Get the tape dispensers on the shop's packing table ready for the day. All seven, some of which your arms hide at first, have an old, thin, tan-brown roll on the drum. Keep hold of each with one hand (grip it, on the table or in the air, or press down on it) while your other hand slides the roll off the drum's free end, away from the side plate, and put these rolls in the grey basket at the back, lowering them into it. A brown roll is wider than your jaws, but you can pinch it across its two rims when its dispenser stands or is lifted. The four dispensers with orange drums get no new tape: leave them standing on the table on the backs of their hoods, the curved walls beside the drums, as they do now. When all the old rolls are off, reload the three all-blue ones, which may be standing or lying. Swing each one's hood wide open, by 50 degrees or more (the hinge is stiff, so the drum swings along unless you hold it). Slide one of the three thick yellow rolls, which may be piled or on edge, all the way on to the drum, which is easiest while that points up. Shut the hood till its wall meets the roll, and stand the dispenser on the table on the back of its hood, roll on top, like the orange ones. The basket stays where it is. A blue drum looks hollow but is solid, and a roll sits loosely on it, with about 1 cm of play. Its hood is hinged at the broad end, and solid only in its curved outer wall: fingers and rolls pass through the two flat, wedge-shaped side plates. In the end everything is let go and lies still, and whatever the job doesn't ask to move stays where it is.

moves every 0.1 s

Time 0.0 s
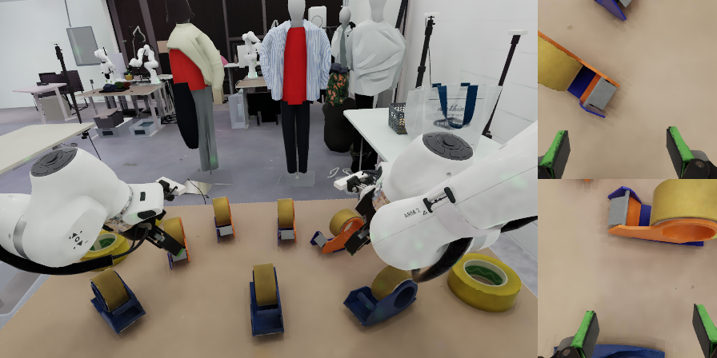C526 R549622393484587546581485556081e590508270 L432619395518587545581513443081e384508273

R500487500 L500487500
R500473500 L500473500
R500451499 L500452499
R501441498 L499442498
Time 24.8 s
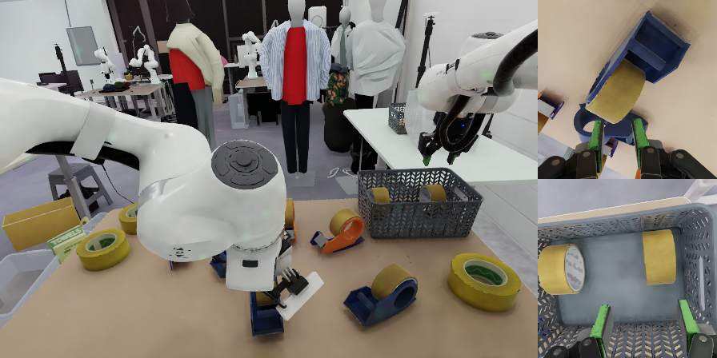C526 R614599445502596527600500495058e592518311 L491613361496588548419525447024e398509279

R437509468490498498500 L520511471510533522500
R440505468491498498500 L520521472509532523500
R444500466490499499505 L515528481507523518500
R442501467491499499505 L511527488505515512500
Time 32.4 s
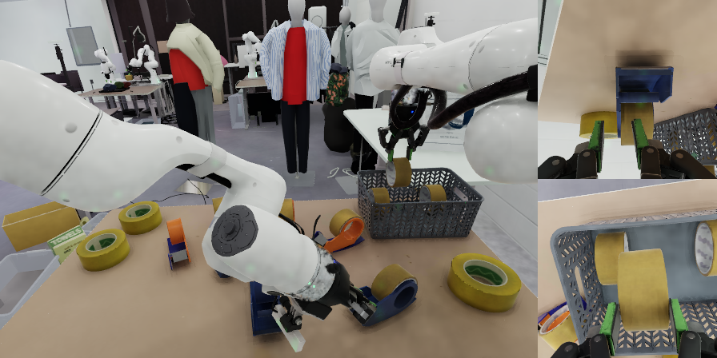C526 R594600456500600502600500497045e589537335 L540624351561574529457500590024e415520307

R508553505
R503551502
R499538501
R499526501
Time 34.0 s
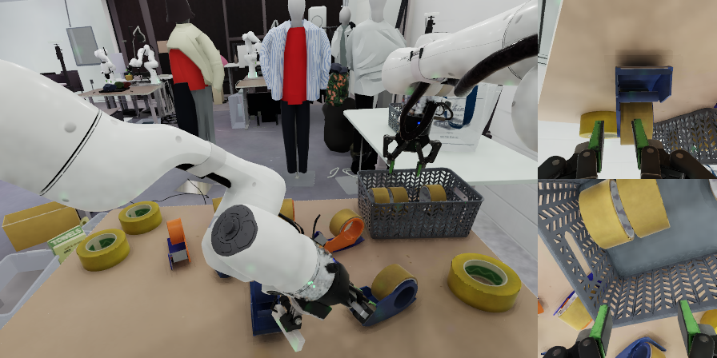C526 R588601433489599496594509466061e590522317 L540624351561574529457500590024e415519307

R480505435492522508506
R482506436491522508500
R482506436491522507500
R481505436491522506500
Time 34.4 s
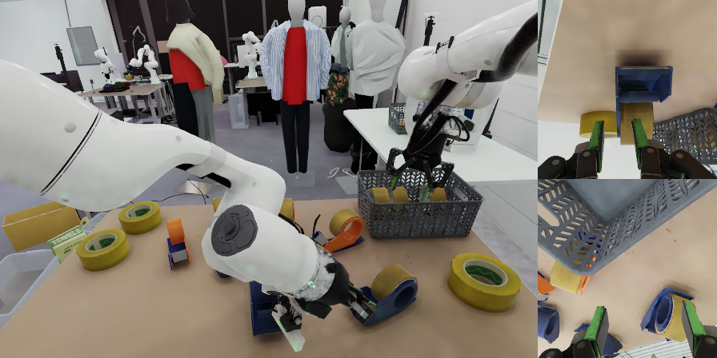C526 R580603407475596488576512436065e591513298 L540624351561574529457500590024e415519307

R481506435490522505500
R481507435489521505500
R482516440489520505505
R483524443489518505505
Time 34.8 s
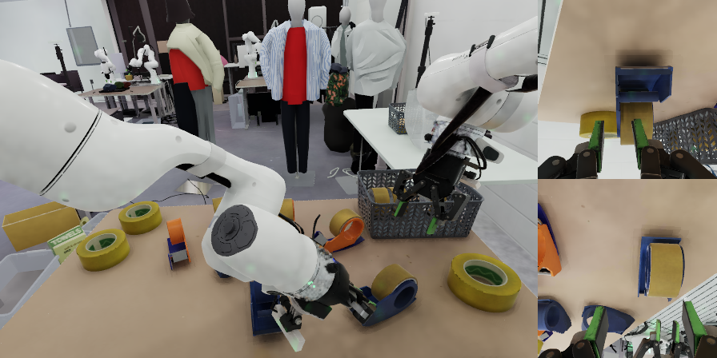C526 R572607381463591482553504415068e592509280 L540624351561574529457500590024e415519307

R488527461492513503500
R493523476495508502500
R497510493498503500500
R499503498
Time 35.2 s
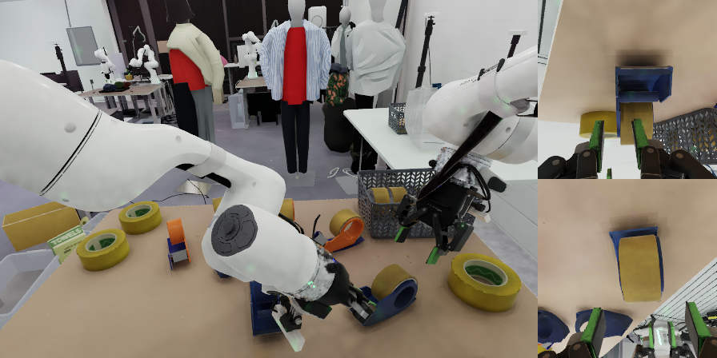C526 R569615372459589479544499410070e593508275 L540624351561574529457500590024e415519307

R500498502
hold
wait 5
R498506499 L507508503
R496512498500501501500 L513515506500500501500
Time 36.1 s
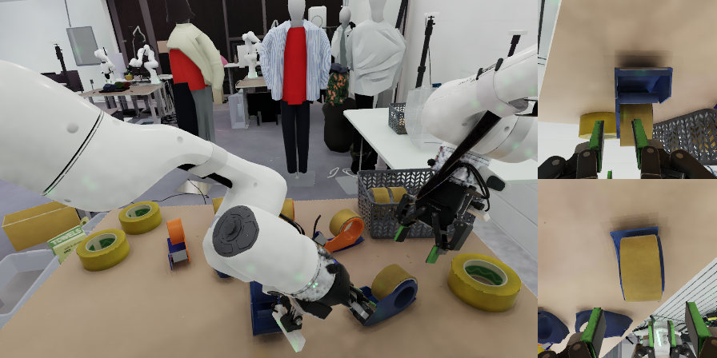C526 R569615372460589479544499410070e593508275 L541626352560574529457500590024e416521308

R495517498 L519522508
R494518499 L520523509499500501500
R493516499500500502494 L517519509
R492516498500500502494 L516517508
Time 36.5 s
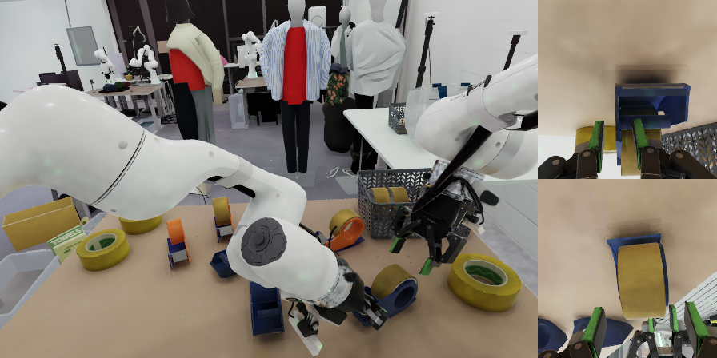C526 R567622371458588479543499410066e592509278 L548635355559576528456500590024e423527314

R495513499500500501493 L509509504500501500476
R495509499 L504503502500500500476
R496504500 L500499501500500500480
R498502500 L499500500501500500489
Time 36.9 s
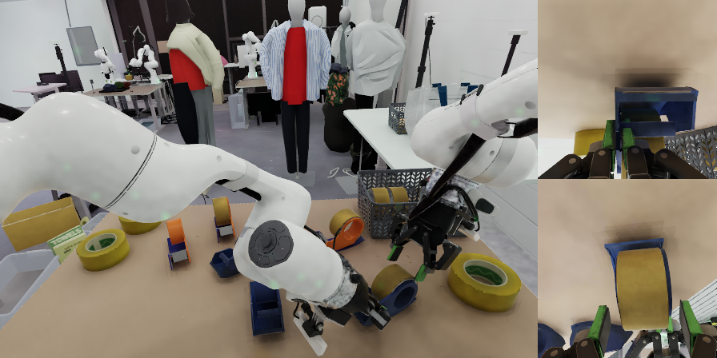C526 R565625370458588479544499410061e592509279 L549636356559576528457500590003e425529315

R499501500501501501460 L500500499
R499501500501501501460
R500501500500500500460
R500499500500500500460
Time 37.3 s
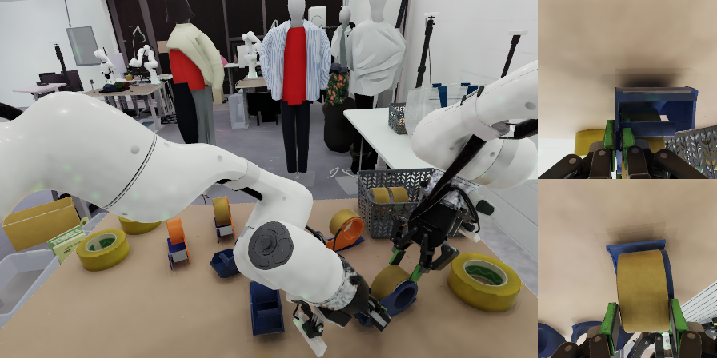C526 R565625371458588479543500410045e592509279 L549636355559575529457500590003e425529315

R500499500500500500460
R500500500500500500460
R500500500500500500460
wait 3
R495500510
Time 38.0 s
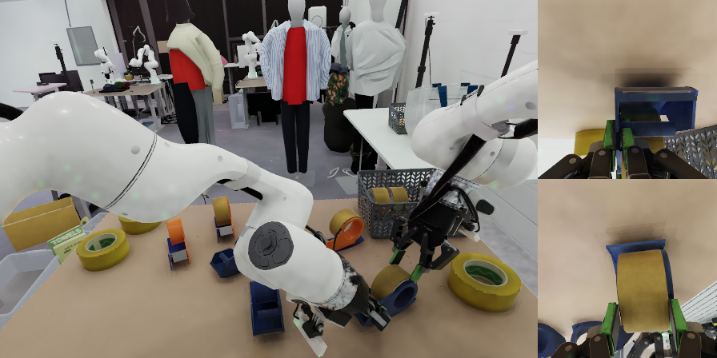C526 R565625371458588480543500410045e592509280 L549636356559575529457500590003e425529315

R490500519
R486501529
R485502531
R493488528
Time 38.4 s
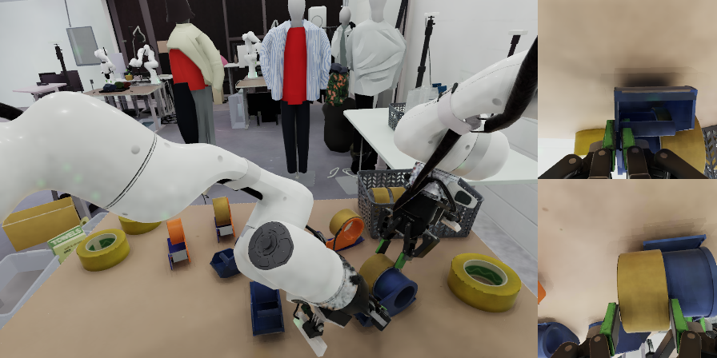C526 R560625381458588480543500410045e590510288 L549636356559575529457500590003e425529315

R499474525
R506451519502498500490 L500500500500500500521
R509441515503496499490 L500500500500500500521
R509434514504493498490 L500500500500500500518
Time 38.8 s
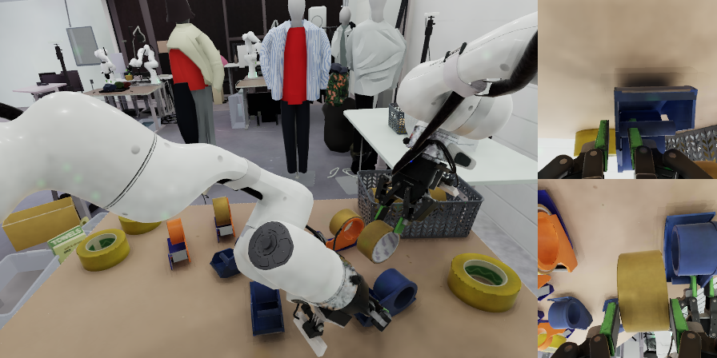C526 R562605389459589482547504412045e591510288 L549636356559575529457500590019e424529315

R509434518505490497490 L500500500500500500509
R513450537510481494490 L491489496
R519464551515473492490 L483479492
R522488564515467489490 L476470501491489497514
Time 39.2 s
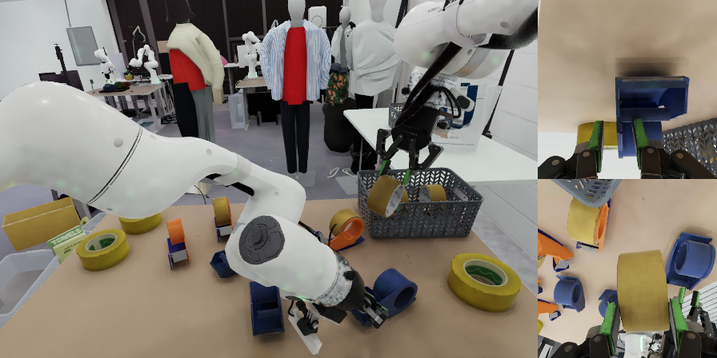C526 R568585405472595487573512433045e590512294 L546630354560575529454503589026e421525313

R523498565514464488490 L476472512482478494514
R523505565512464487490 L481485524477473492520
R522507564511464487490 L487493525476471491511
R517518546507475490490 L492498525476470491513
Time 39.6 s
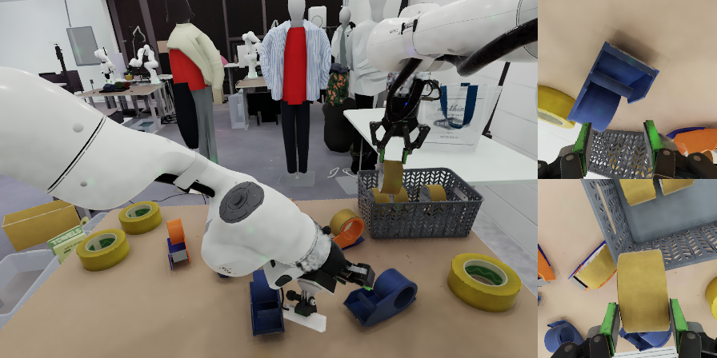C526 R577587430495600496598504479045e587519312 L539624364558577528426536557046e412521313

R510529529503486494490 L492500525476470491506
R506543513502492497490 L490501527476470491508
R504551511502494498490 L490501527476470491500
R502557505501497499490 L491500526476469491506
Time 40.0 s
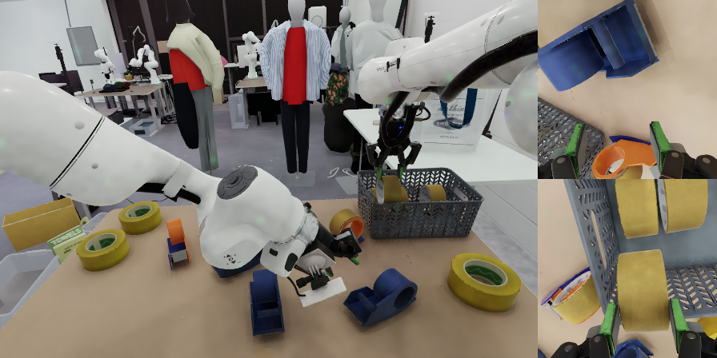C526 R579605436500600497600500491045e585523319 L535624376556579526418558502056e410523317

R501555503 L492500525477469491500
R501539501 L492500525477469492507
R500526500 L491501526477469492500
R500510501500500500514 L491500528477469492507
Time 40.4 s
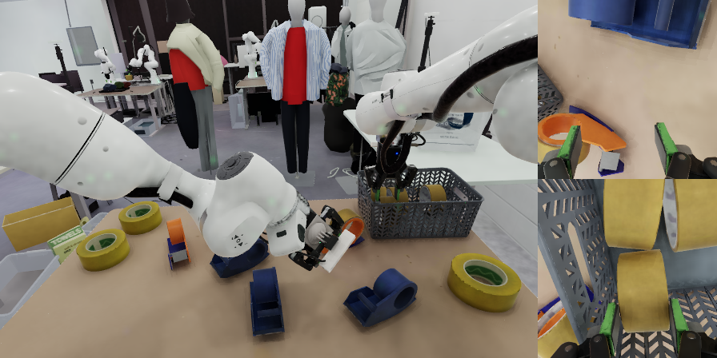C526 R580619436500600498600499491045e585525321 L532623386554580525435559452063e409524319

R500503501500500500513 L491501527477469492500
R500500502500500500513 L491501527477468492507
R500501501500500500508 L492500527478468492500
R500488500 L492501526478468492506
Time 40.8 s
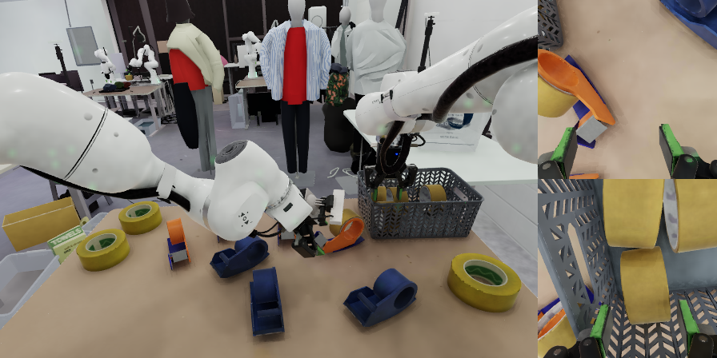C526 R580620437500600498600499491058e585525321 L527624399553582523481538409071e410526322

R500475501 L492502526478468492500
R498453499500502501500 L491505527478468493505
R497443497499505501500 L492508527479469493500
R489463494498514503500 L495509520484476494500
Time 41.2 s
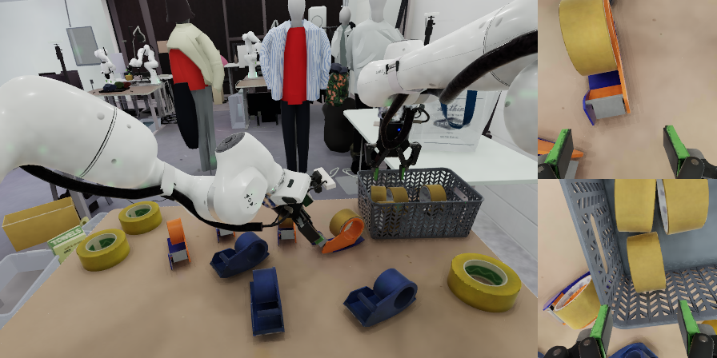C526 R578601436499600498599501484058e585523318 L523626410551583522528508404077e412528324

R482488493497521505500 L496509515488483496500
R476510492496526505505 L499505505494491498500
R475509491496529506505
R472506488494532506508 L501500498
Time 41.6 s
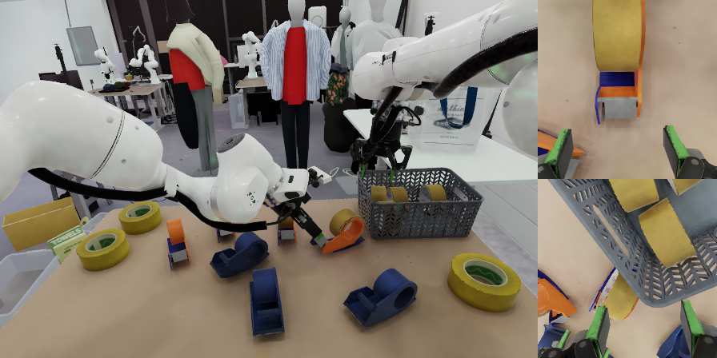C526 R568602432489599494584506446063e584522318 L523627413551583522539500408077e413530325

R471508486493534506500
R470512486491534506507
R470515487491534506500
R479518491493525504500
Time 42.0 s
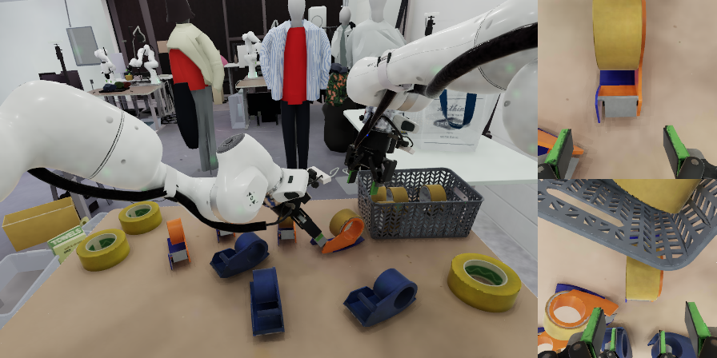C526 R556607427477597489548502413070e583522316 L523627413551584522539500408077e413530325

R486520494495516502500
R494512497497508501500
R499505500
hold
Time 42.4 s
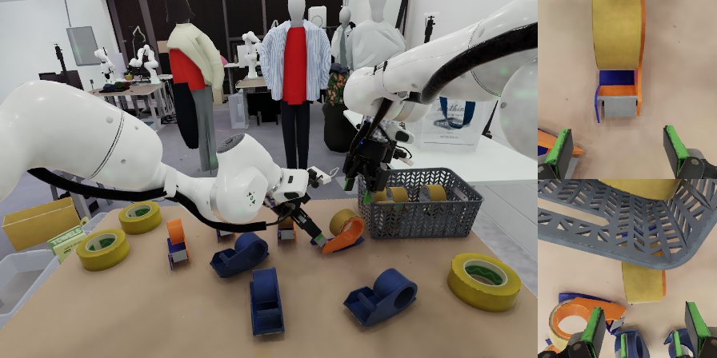C526 R554611426475596489539499408070e582522317 L523627413551584522539500408077e414530325

hold
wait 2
R498506500 L505508502
R497512499 L510517504
R496517500 L516525508
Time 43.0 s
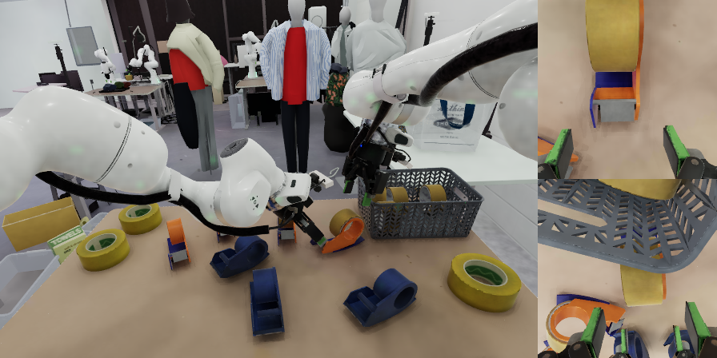C526 R553613425475596488539499408070e582522317 L524630413551584521539499408077e415532326

R496518500 L517526510
R496517500500499500494 L514521508
R495517499500499500494 L512518507
R496514500501500500493 L506510505500499501460
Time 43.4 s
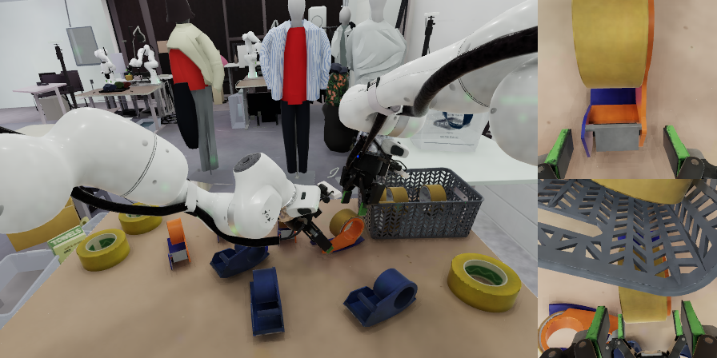C526 R551621425475596488540499408064e581523318 L530640415551584521539499408075e420539331

R497510500 L503504503500499501460
R499504500 L500499501500500500460
L500499501500500500460
R499499500500500500460 L499501501500500500460
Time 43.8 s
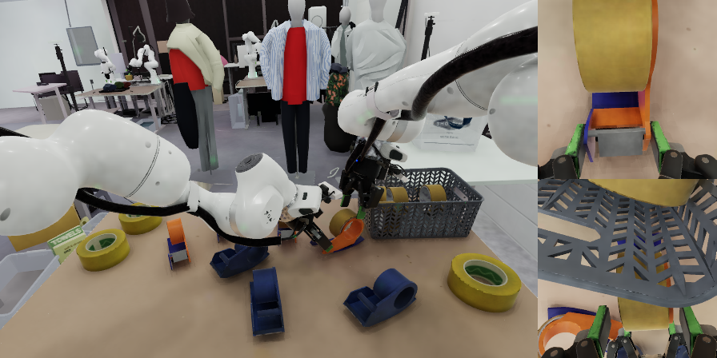C526 R551622425475596488539499408061e581523318 L531640416550584521539499408054e421540331

R499500500500500500460 L500501501501500500460
R499500500500500500460 L500501501501500500460
R500500500500500500460
R500501500500500500460
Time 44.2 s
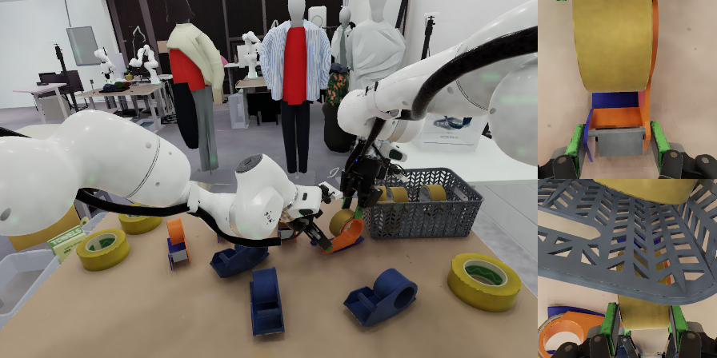C526 R551622425475596489540499408045e581523318 L531641416550584522539500408054e421540331

R500500500500500500460
R500500500500500500460
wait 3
R496499510
R492498520
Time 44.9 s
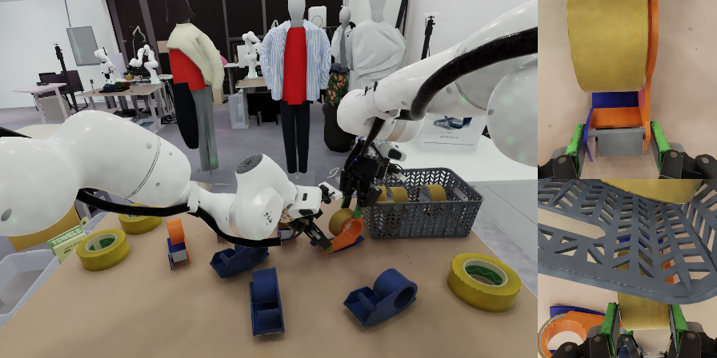C526 R551622426475596489539500408045e581523319 L531641416550584522539500408054e421540331

R488497530
R488496531
R496474523 L500499499499500500522
R504453515500499500490 L500499499499500500522
